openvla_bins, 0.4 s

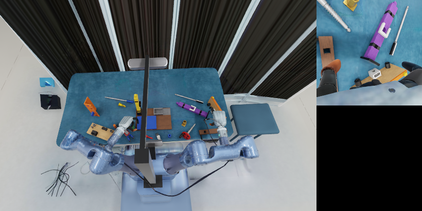R 374 80 1194, -30 1 96, -5 -100 -1, 102, tips -1 74 136, -7 164 134, -13 79 74, -29 85 66, -47 88 59. L -158 154 1239, 71 43 56, 23 -89 39, 39, tips -1 98 119, 14 134 135, 23 76 91, 36 82 76, 55 87 71. Camera 1265, -1 -48 -88

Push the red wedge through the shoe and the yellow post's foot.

128 128 128 128 128 128 255 128 128 128 128 128 128 128 128 128 128 128 128 128 128 128 142 157 138 133 98 154 88 128 128 128 128 128 128 128 128 128 128 128 128 128 128 128
